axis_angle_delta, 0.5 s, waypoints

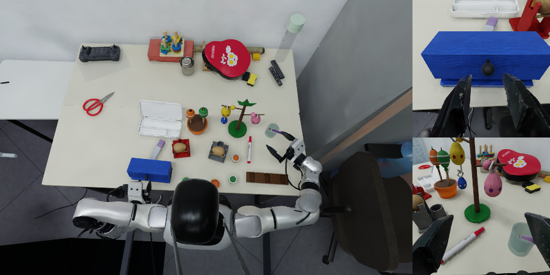R 324 -279 151, 69 71 -17, 72 -70 -1, 82. L 133 241 91, 85 -4 -53, -5 -100 0, 35. Camera -5 -18 1004, 35 2 -94, 6 -100 0

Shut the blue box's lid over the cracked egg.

right position: 0.0 0.0 0.0; gripper: 8.3
left position: 1.8 -0.2 -1.0; rotation: -0.61 -0.03 0.79 0.4; gripper: 1.0
